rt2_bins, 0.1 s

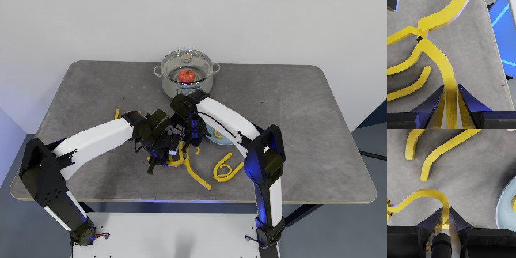R 293 -63 113, -1 -3 -100, 86 -50 1, 6. L 223 42 104, -7 -29 -95, -97 26 -1, 12. Camera -151 -42 852, 57 -1 -82, 0 -100 2

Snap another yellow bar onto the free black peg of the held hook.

0 128 128 128 128 128 128 255 129 126 128 128 128 128 255
